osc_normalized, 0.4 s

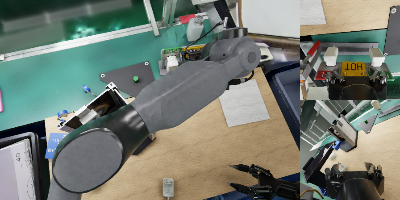R 374 -145 112, 4 94 -34, 69 -27 -67, 77. L 755 47 146, 49 20 -85, -39 92 -1, 87. Camera 363 114 768, 28 7 -96, 23 -97 0

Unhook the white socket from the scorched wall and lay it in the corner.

[-0.066, 0.609, -0.012, -0.058, -0.284, -0.121, -0.77, -0.189, 0.026, 0.197, -0.097, -0.004, 0.098, -1.00]
